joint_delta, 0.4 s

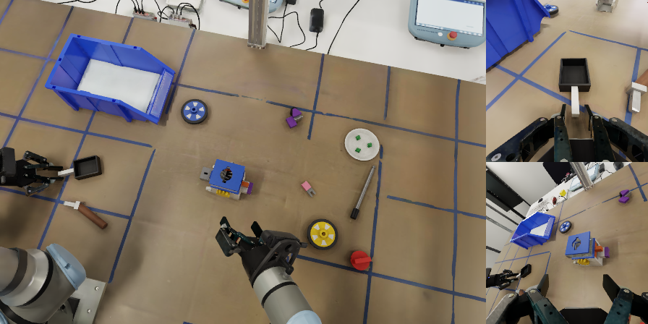R joints 92 -108 158 -188 -60 21, 347 -91 214, 62 52 -59, 13 -81 -57, 86. L joints -28 -106 -133 -60 54 -226, 393 497 21, 33 -63 -70, -89 -46 0, 32. Camera 256 -122 972, 30 7 -95, 22 -98 0

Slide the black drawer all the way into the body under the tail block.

R500500500500500500501 L497497499507499497468
